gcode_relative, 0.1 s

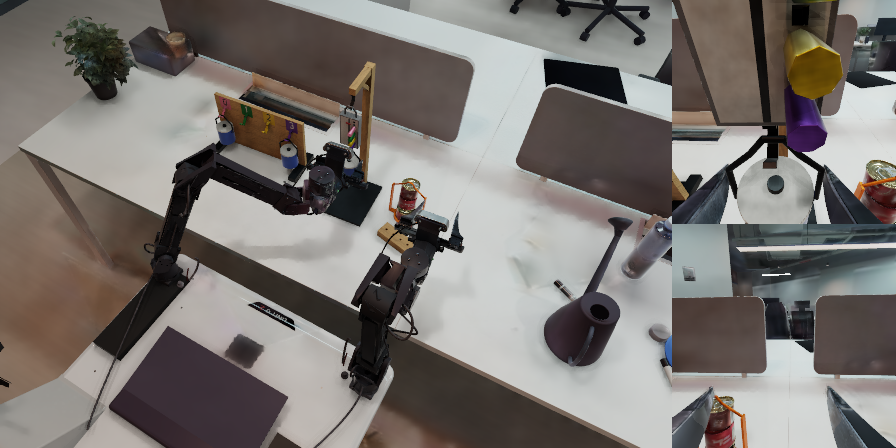R 392 -290 231, 97 8 22, 9 -100 -1, 83. L 448 -7 220, 99 7 -9, 7 -100 -2, 65. Camera -399 -448 1189, 53 30 -80, 49 -87 0

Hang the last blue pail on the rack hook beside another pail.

T1 G91 G1 X0.0 Y0.0 Z0.0 A0.0 B0.0 C0.0 S84.5
T2 G91 G1 X-9.4 Y0.3 Z-0.4 A0.0 B0.0 C0.0 S23.7
